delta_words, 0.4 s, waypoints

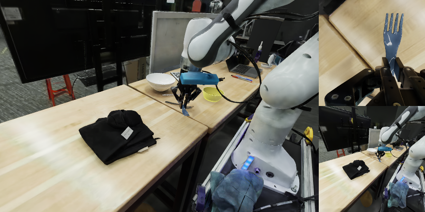R 134 379 643, -2 100 -1, -99 -2 -16, 15. Camera 458, 4 52 85, 100 -7 0

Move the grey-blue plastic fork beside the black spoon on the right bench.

R right 114 down 12 away 63 tipaway 1 cw 4 tipright 1 close 15
